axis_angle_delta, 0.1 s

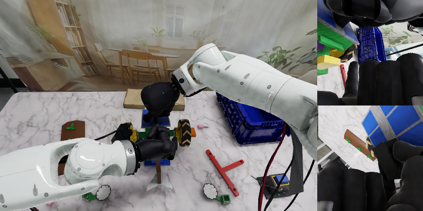R 496 -1 221, -1 1 -100, 7 -100 -1, 12, tips -9 -147 192, 0 -157 183, -30 -137 94, -13 -136 82, 2 -128 80. L 430 -9 229, 90 6 -42, 6 -100 0, 81, tips -67 113 191, -56 212 188, -29 139 86, -18 136 76, 1 130 70. Camera 86 -10 715, 68 0 -73, -1 -100 0

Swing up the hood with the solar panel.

right position: 0.0 0.0 0.0; gripper: 0.4; thumb: -0.1 0.0 0.0; index: 0.0 0.0 0.0
left position: 1.3 0.2 -0.2; rotation: -0.77 -0.22 0.60 0.1; gripper: 8.4; thumb: 0.0 0.0 0.0; index: 0.0 0.0 0.0
